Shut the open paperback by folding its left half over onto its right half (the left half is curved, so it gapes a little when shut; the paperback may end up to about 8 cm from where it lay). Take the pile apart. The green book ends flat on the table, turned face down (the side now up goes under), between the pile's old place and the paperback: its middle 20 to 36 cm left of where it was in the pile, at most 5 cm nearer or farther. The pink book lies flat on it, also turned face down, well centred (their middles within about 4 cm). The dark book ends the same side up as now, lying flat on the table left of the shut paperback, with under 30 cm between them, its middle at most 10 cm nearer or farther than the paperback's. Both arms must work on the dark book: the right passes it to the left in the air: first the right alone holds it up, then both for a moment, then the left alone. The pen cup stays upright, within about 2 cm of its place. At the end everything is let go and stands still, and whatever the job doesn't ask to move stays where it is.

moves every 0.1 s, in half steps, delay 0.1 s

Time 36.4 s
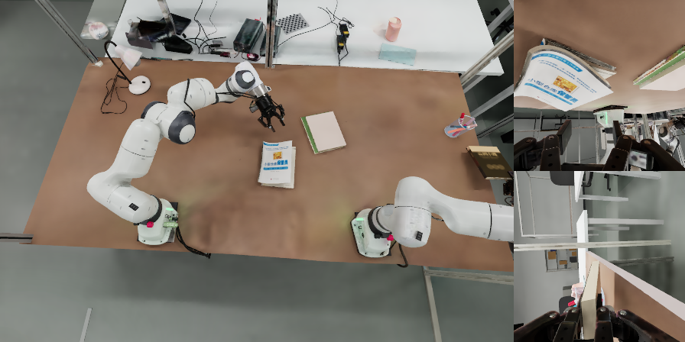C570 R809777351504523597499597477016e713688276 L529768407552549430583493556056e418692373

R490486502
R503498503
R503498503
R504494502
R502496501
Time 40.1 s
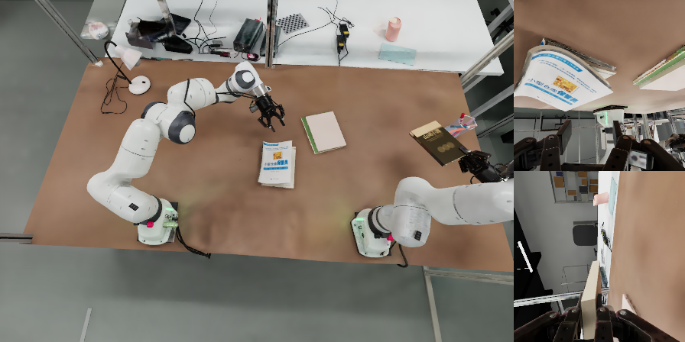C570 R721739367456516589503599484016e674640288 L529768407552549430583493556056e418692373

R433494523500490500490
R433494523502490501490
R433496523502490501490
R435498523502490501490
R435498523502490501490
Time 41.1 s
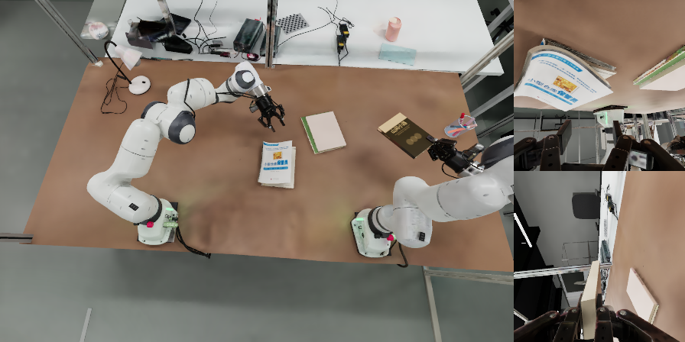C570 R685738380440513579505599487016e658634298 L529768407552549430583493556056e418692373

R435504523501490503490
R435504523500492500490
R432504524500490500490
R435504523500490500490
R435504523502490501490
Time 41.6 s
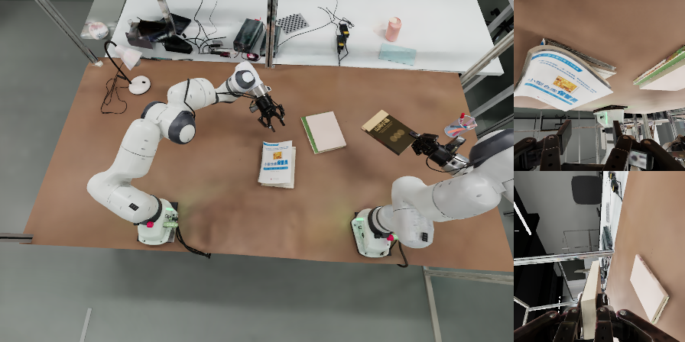C570 R667738386432512573504599488016e653634301 L529768407552549430583493556056e418692373

R436506522502490501490
R433508523502490501490
R435508523500490500490
R433508523500490500490
R436506522500490500490
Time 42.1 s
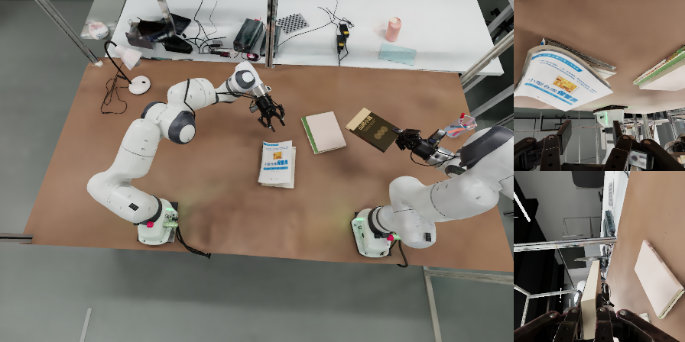C570 R652740391426510567504599490016e650633304 L529768407552549430583493556056e418691372

R436508522502490501490 L492484499506498492500
R434508521502490501490 L482468496514496484500
R432510520501490503490 L473458492514494482500
R434510521502490501490 L468464488514494482500
R434510521502490501490 L470478489514494482500
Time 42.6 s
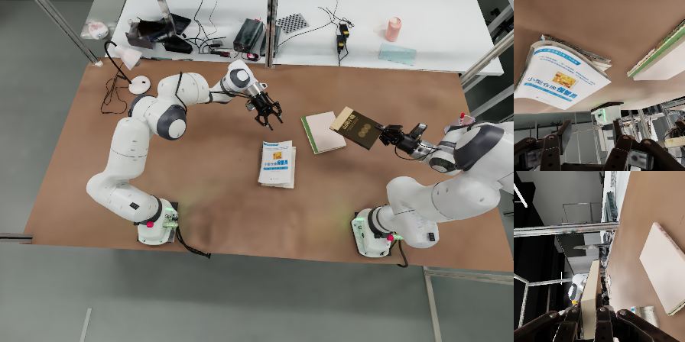C570 R633742396420509559504600491016e648634307 L525760407559550437579478557056e412676369

R434510521502490501490 L466480489514494482500
R432510520502490501490 L462476487514496482500
R435510519500490500490 L460480486515494481500
R435510519500490500490 L462486487514494482500
R433510518502490501490 L460488486514494482500
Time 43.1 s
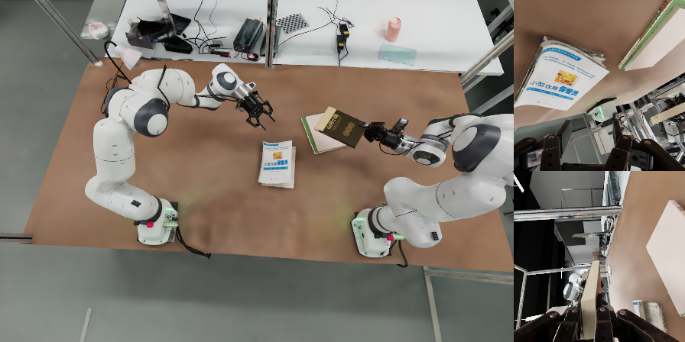C570 R617744400415508552505600492016e650635311 L516756405569548446572460556056e403662364

R431510517501490503490 L462488487514496482500
R434512516501490503490 L459490488514494482500
R434510516502490501490 L460492486516494483500
R431510517502490501490 L460492486516494483500
R432510515502490501490 L460494486516496483500
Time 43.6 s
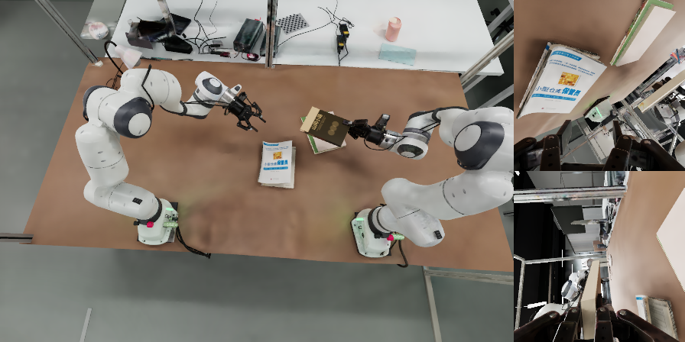C570 R599746404411506544504600494016e654637317 L505753402578544456562442552056e395652357

R431510513502490501490 L459496488516496483500
R432510511502490501490 L459496488516494483500
R430510510502490501490 L460496486514494482500
R429510512502488501490 L460498486514494482500
R430510510502488501490 L459496488516494483500
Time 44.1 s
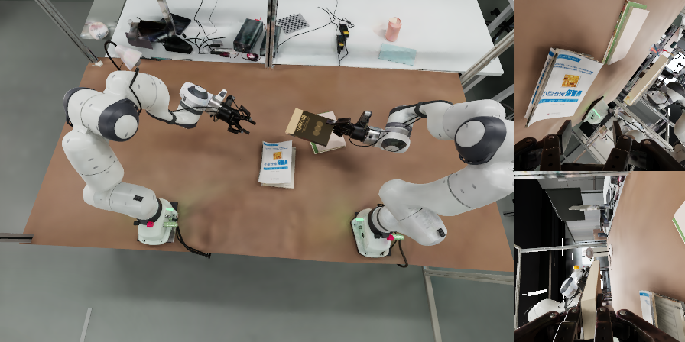C570 R579749407406505535503600495016e658642326 L493753399587537466549425544056e388645350

R431512508502490501490 L460496486516494483500
R431510506502490501490 L460496486516494483500
R430510504502490501490 L459500488516494483500
R430508504502490501490 L459500488516494483500
R429510503502490501490 L460498486516494483500
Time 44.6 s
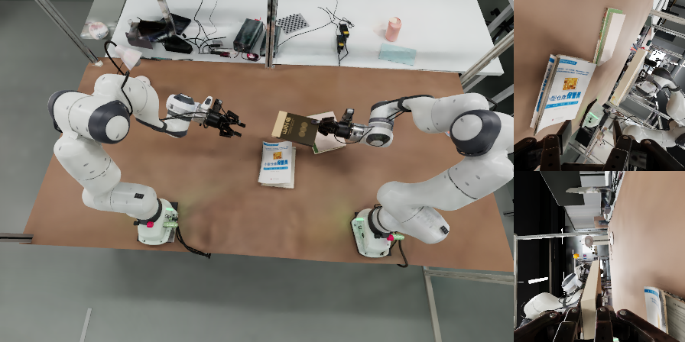C570 R563751407404504527503600497016e659647335 L483753397592529476537414535056e384642346

R428508500502490501490 L459500488516494483500
R429508501501490503490 L459502488516494483500
R431508498502490501490 L459500488516494483500
R431508498502490501490 L460500486516494483500
R430508495502490501490 L460500486515494485500
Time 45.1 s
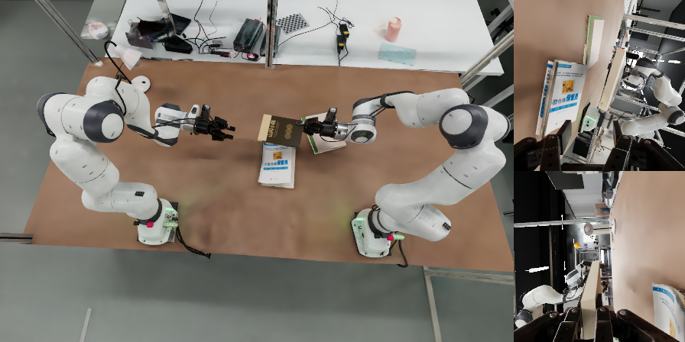C570 R543753406402503517502600498016e656654345 L471754394597518485521404521056e379641345

R429506492502488501490 L459502488515494485500
R430508490502488501490 L461504489516492483500
R432508489502490501490 L462504487516492483500
R431506487502490501490 L464506484516492483500
R431506487502490501490 L466504483515494485500
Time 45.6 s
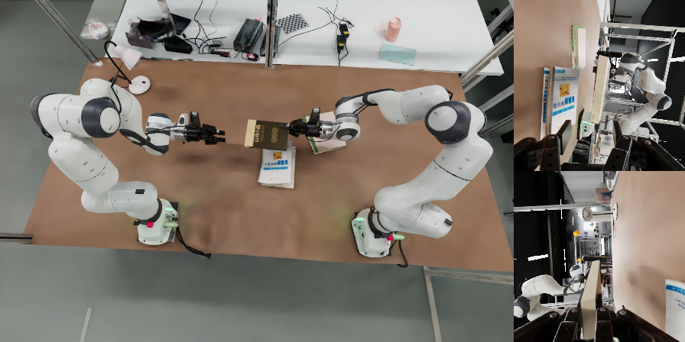C570 R525755403400502508502600499016e650660353 L460755390600506494506400507056e375642347

R436504487502490501490 L471504482515494487500
R459504493500494500490 L481504489510496492500
R470502493500494500490 L493498497
R475498493
R466500487501494503490
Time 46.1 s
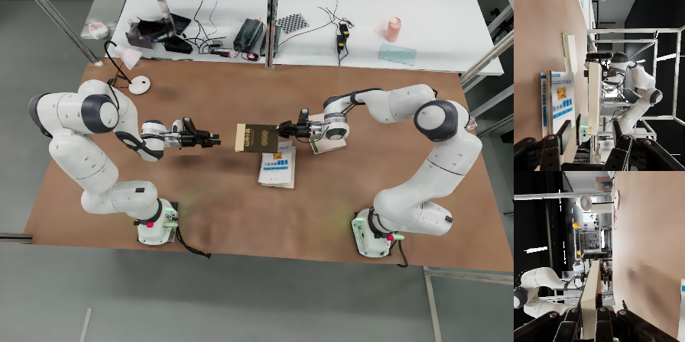C570 R514755400400501502501600499016e645664357 L456756388600500498500400500056e373643350

R469502491
R479502497502496501490
R486502498
R483500494
R483500494500496500490
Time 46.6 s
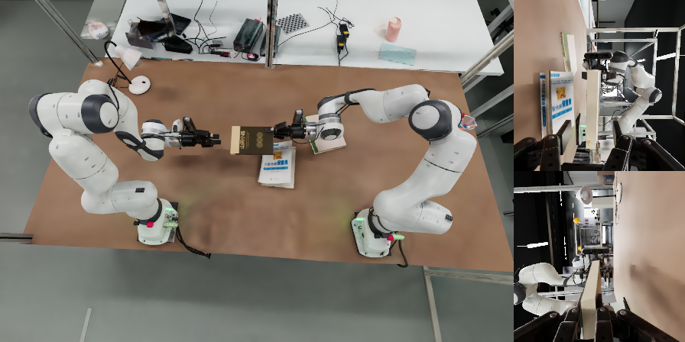C570 R509756399400501500501600500016e642666358 L456756388600500497500400500056e373643350

R485500495
R486500496
R492502499
R496500500
hold
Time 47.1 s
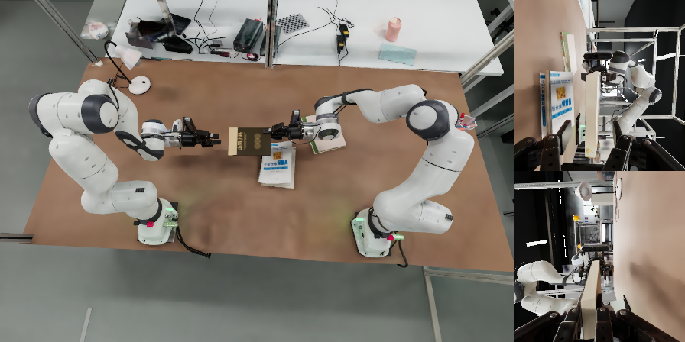C570 R507756398400501498501600500016e640666359 L456756388600500497500400500056e373643350

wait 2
L521504498
L541506496
L552508497500500500500
L542508499
L528506502
